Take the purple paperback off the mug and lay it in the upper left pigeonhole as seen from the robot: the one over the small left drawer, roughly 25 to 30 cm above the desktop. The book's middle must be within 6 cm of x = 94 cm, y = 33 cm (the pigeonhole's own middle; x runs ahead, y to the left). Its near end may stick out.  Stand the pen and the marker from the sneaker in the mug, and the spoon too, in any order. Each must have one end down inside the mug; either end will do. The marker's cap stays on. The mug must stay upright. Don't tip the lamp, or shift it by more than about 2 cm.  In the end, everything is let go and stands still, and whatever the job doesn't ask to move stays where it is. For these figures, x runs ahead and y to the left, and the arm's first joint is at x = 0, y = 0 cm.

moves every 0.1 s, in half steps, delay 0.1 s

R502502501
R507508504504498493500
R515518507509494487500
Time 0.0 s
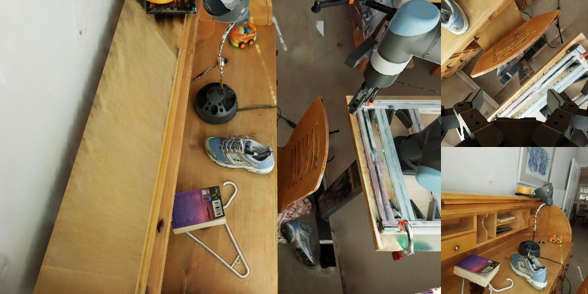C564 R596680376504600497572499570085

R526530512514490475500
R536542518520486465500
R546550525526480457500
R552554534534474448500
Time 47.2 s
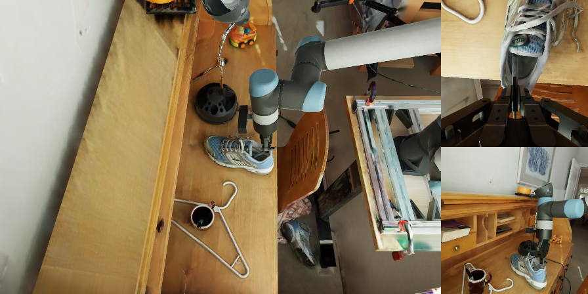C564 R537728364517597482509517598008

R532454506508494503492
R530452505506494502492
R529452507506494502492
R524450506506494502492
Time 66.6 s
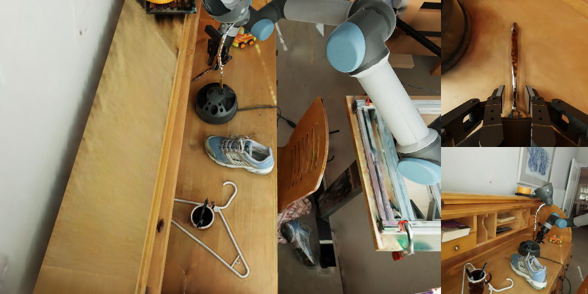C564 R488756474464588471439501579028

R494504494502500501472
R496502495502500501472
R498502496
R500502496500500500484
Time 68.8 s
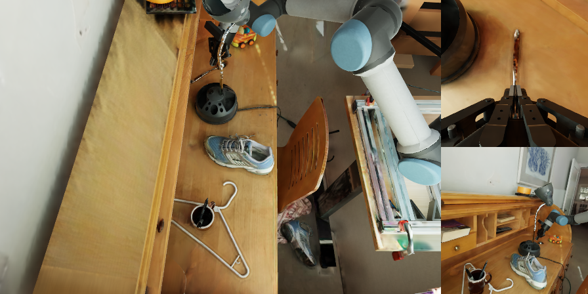C564 R489748472464588471438501579001

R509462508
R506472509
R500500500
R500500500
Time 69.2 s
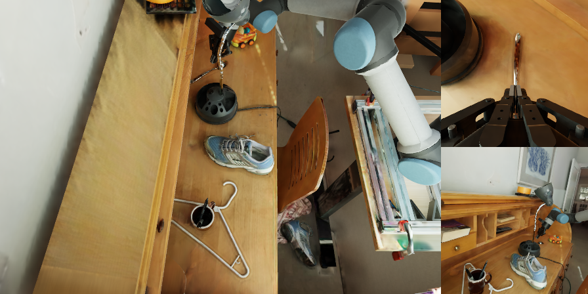C564 R489745472464588471438501579001

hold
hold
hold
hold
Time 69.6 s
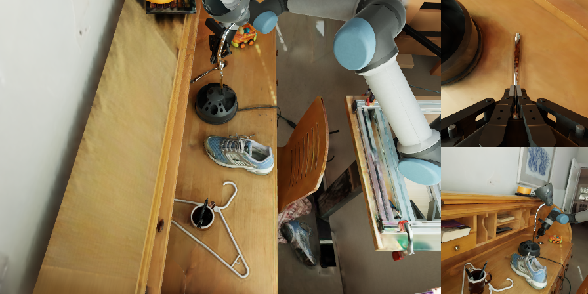C564 R489745472463588471439501579001

R501496503
R501496503
R502496504500500500525
R505494503500502500525
R506494506500502500525
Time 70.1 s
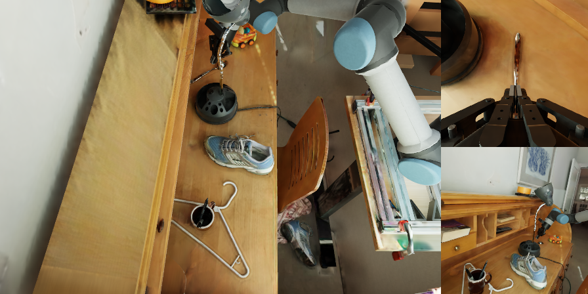C564 R489745472464588471439501579001

R507494507500504500525
R509494508500504500513
R509494508
R507494507
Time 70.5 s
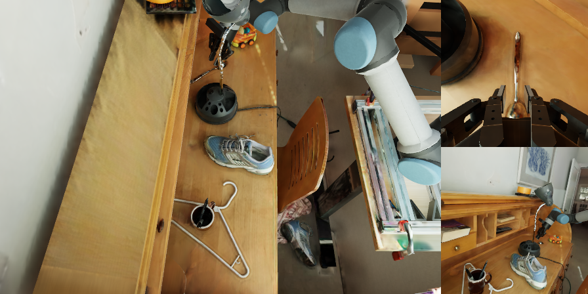C564 R490745472464588471439501580026

R507492507
R507492507
R507492507502504501500
R507492507
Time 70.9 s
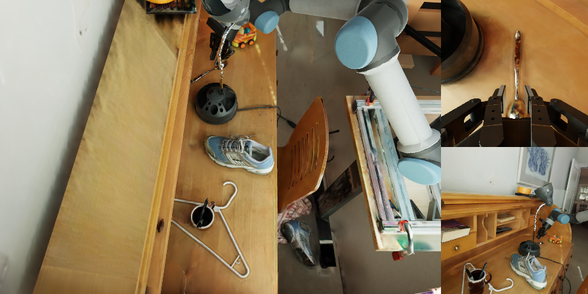C564 R491745473463588471440501580026

R506494509
R508494510500504500500
R508494510
R506494509
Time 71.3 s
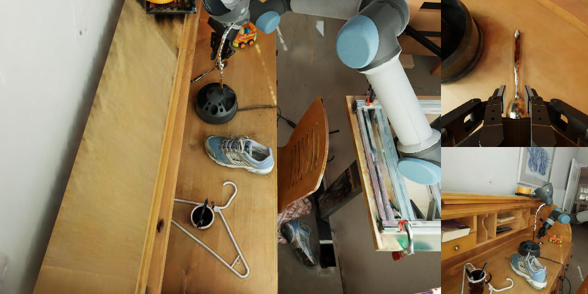C564 R491745473463588472441501581026

R506494506
R504494505
R502496504
R501496503
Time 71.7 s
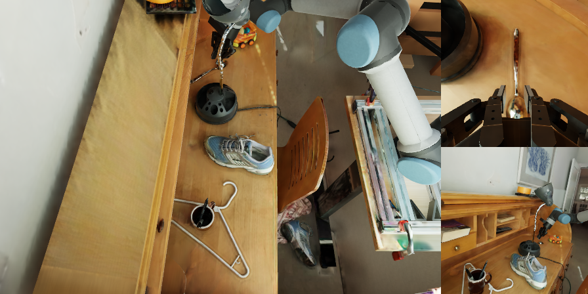C564 R492744474463588472442501581026

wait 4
R495512497502502501500
R492522495
R485532493
R483542489
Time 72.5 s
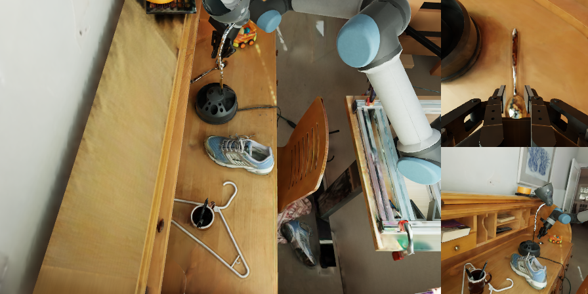C564 R492744474462588473442500582026

R483550486
R481554485498502499500
R479554484
R478554483
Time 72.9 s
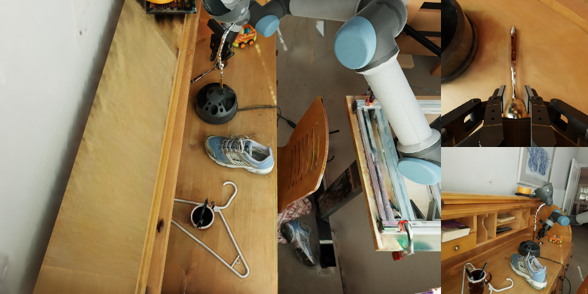C564 R490748474462588473443500582026

R480550482
R480546482
R485536486
R489528488
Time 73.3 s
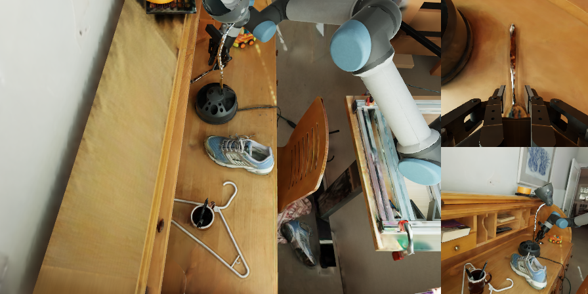C564 R488753472462588473444501583026

R491520492500498500474
R494516494500498500474
R496512495500498500474
R498508496
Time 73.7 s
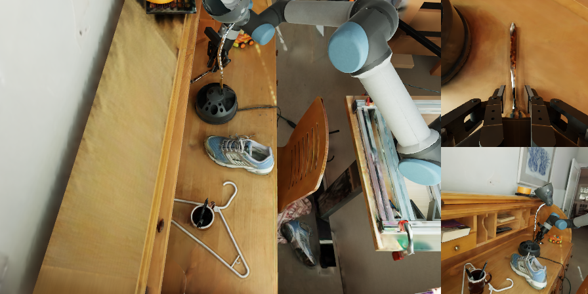C564 R487756471462588473443501583020

R499504497500500500487
R501502498500500500494
R501502498499500497494
R503502499499500497494
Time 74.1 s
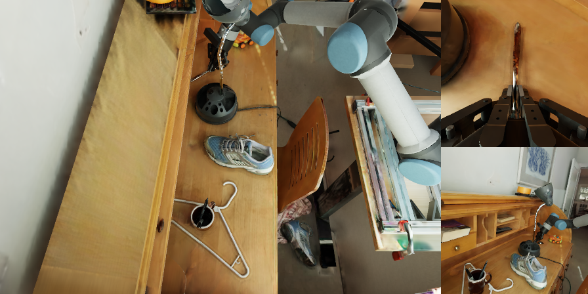C564 R487756471461588473443500582006

R504502498
R504502498
R506502499
R506502499
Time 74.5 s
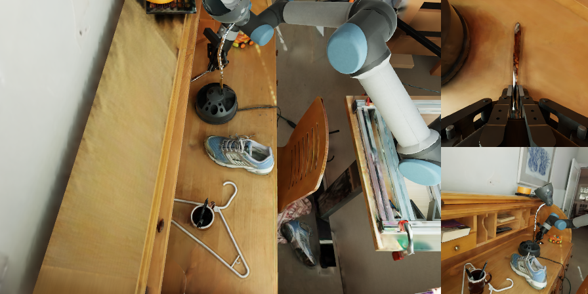C564 R487756471462589473443500582006

R507490500
R508480498
R510468499
R512458500
R512450500
R513446501
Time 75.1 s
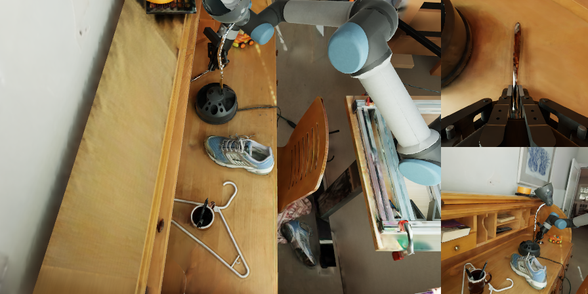C564 R487754471463589473443501582006

R513442501
R514442504
R514440504
R515440507
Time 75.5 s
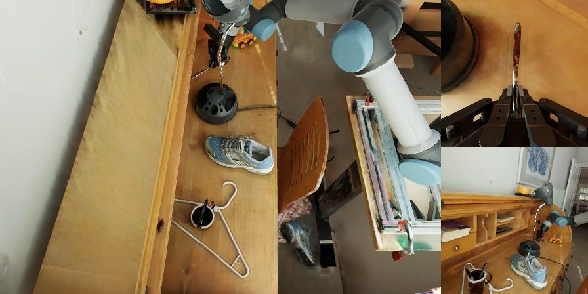C564 R488749470463589473443501582006

R513450506
R512462508
R510472507
R508480505
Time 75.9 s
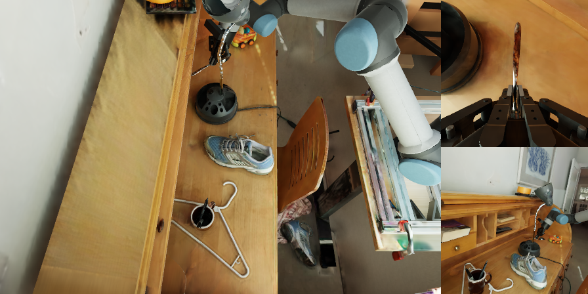C564 R488745470463589473443501582006

R507484507
R507486507
R506490506
R503494502
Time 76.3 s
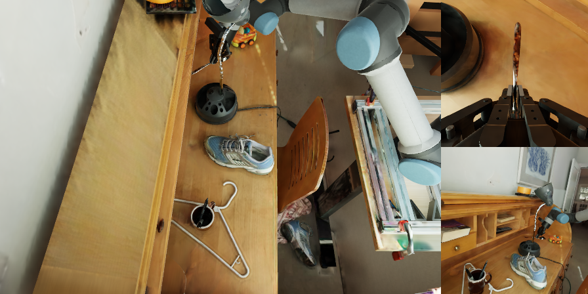C564 R489743471463589473443501582006

hold
hold
hold
R498504499
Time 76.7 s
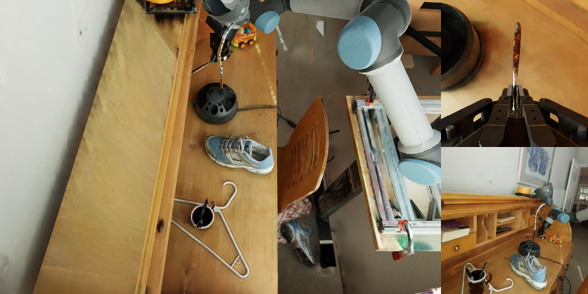C564 R490742471462589473443501582006

R498504499
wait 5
R501500498501498503494
R507488500504496505494
R519470500509490508494
R535448501514482511494
R554422502522474517494
R572400499528466523494
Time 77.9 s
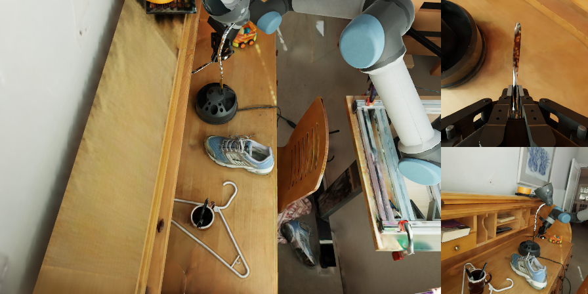C564 R491740471461588474440497580006

R590384494536460526494
R607372486541454529494
R623364475547450530494
R637362465553444532494
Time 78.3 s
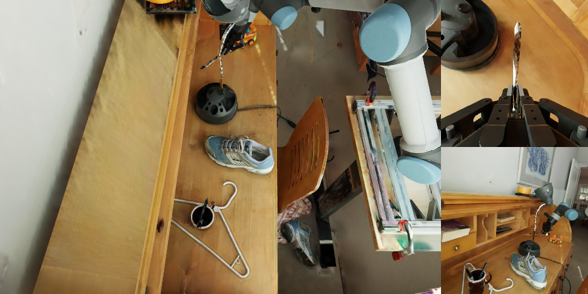C564 R501728470456587479429480568006

R649364451559442531494
R660370437563438531494
R667380422567438529494
R670392410571436527494
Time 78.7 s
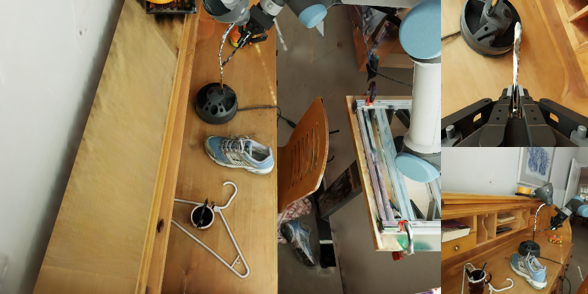C564 R518712465449585488420458542006

R672408400573438523494
R671424391574438522494
R665442385573442519494
R657458383573444516494
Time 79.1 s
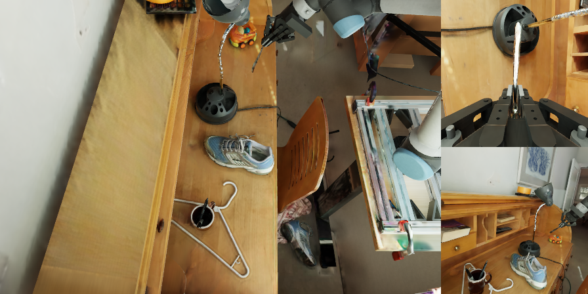C564 R538701453442581498419442505006

R646472382571448512494
R633486386567452510494
R617496393562458507494
R604504403554462504494
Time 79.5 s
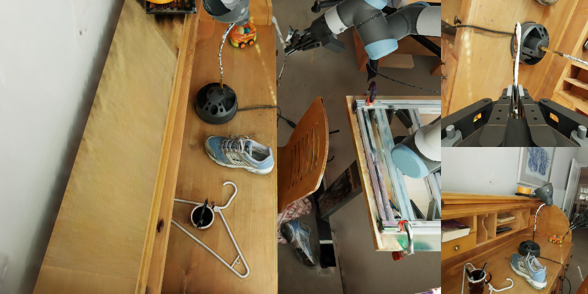C564 R556697439436577508425441470006

R585508417547468504494
R568510432538476503494
R549508451528482501494
R531506467518490502494
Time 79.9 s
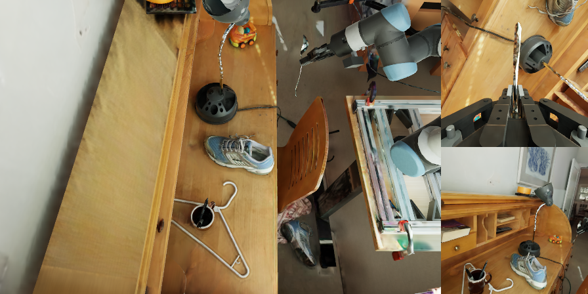C564 R567698429434574514432448448006

R519502481509494501494
R511500490
R505498496
R504498498
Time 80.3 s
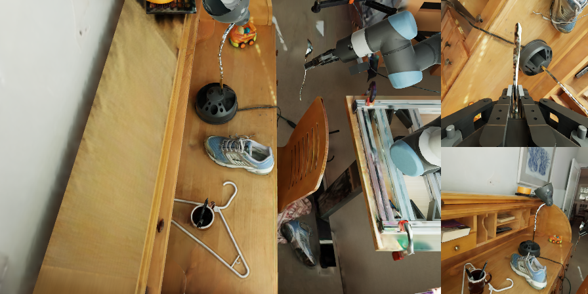C564 R570699426433572515434451443006

hold
hold
R495498497503496499494
R473494487509486501494
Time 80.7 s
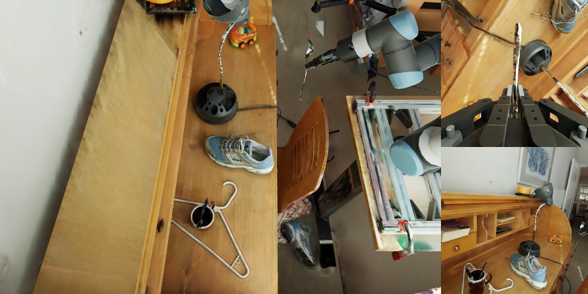C564 R570698426433572515434451443006

R440486471519470500494
R399478446529452502494
R358472417540432504494
R320470381551414507494
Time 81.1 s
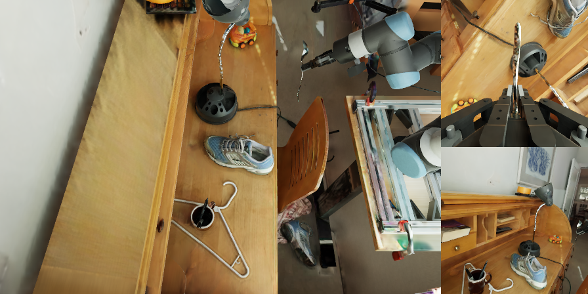C564 R564697423431571513441455433006

R289470340560400510494
R328478365548418510494
R317482326552410515494
R308490285558404521494
